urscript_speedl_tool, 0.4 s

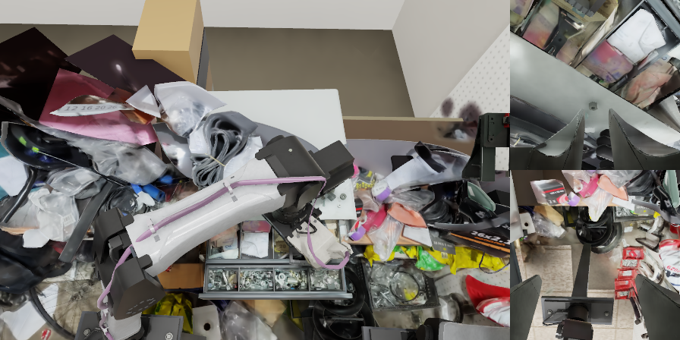R 407 486 260, 0 87 49, 100 1 -1, 87. L 41 625 239, 4 100 2, -76 5 -65, 21. Camera 1953, 1 88 47, 100 -1 0

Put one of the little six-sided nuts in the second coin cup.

speedl(in_tool([0.000, 0.000, 0.000, 0.00, 0.00, 0.00]), a=5) # right
rq_move(0) # right
speedl(in_tool([0.000, -0.001, 0.000, 0.00, 0.00, 0.01]), a=5) # left
rq_move(195) # left
